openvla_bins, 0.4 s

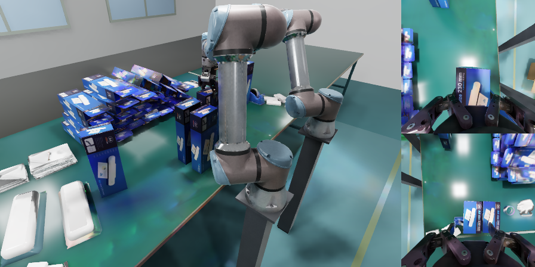R 363 -610 1700, -5 81 59, -71 -44 55, 87. L 45 -211 1253, 0 84 55, 71 38 -59, 73. Camera 874, 0 -83 -56

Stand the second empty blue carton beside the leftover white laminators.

128 128 128 128 128 128 255 128 128 128 128 128 128 211
